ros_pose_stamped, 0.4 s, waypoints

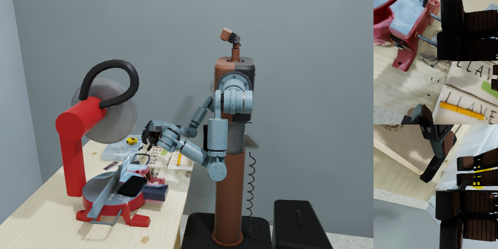R 488 -91 34, 43 -9 -90, -90 -8 -42, 27, tips -73 -78 103, -75 -113 112, -52 -124 110, -14 -82 62, 6 -92 53. L 330 180 137, -7 25 -97, 75 -63 -21, 122, tips -79 55 119, -107 191 103, -83 204 99, -12 82 61, 8 91 53. Camera -7 1768 850, 13 -93 -34, -99 -14 0
right_pose: {position: {x: 0.4879, y: -0.0915, z: 0.0339}, orientation: {x: -0.710, y: 0.667, z: -0.190, w: 0.118}}
right_gripper: {position: 0.0266}
right_thumb: {thumb_x: -0.0731, thumb_y: -0.0784, thumb_z: 0.1033}
right_index: {index_x: -0.0749, index_y: -0.1131, index_z: 0.1120}
right_middle: {middle_x: -0.0524, middle_y: -0.1242, middle_z: 0.1102}
right_ring: {ring_x: -0.0141, ring_y: -0.0816, ring_z: 0.0621}
right_little: {little_x: 0.0055, little_y: -0.0919, little_z: 0.0531}
left_pose: {position: {x: 0.3296, y: 0.1803, z: 0.1366}, orientation: {x: -0.902, y: -0.411, z: -0.021, w: 0.129}}
left_gripper: {position: 0.1225}
left_thumb: {thumb_x: -0.0793, thumb_y: 0.0546, thumb_z: 0.1186}
left_index: {index_x: -0.1071, index_y: 0.1909, index_z: 0.1031}
left_middle: {middle_x: -0.0827, middle_y: 0.2040, middle_z: 0.0987}
left_ring: {ring_x: -0.0121, ring_y: 0.0824, ring_z: 0.0610}
left_little: {little_x: 0.0084, little_y: 0.0914, little_z: 0.0529}

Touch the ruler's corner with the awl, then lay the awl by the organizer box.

right_pose: {position: {x: 0.4775, y: -0.1004, z: 0.0900}, orientation: {x: -0.712, y: 0.666, z: -0.188, w: 0.118}}
right_gripper: {position: 0.0751}
right_thumb: {thumb_x: -0.0746, thumb_y: -0.0681, thumb_z: 0.1123}
right_index: {index_x: -0.0860, index_y: -0.1365, index_z: 0.1184}
right_middle: {middle_x: -0.0627, middle_y: -0.1479, middle_z: 0.1158}
right_ring: {ring_x: -0.0140, ring_y: -0.0813, ring_z: 0.0616}
right_little: {little_x: 0.0055, little_y: -0.0918, little_z: 0.0528}
left_gripper: {position: 0.1229}
left_thumb: {thumb_x: -0.0792, thumb_y: 0.0549, thumb_z: 0.1185}
left_index: {index_x: -0.1067, index_y: 0.1901, index_z: 0.1036}
left_middle: {middle_x: -0.0823, middle_y: 0.2032, middle_z: 0.0992}
left_little: {little_x: 0.0084, little_y: 0.0914, little_z: 0.0528}
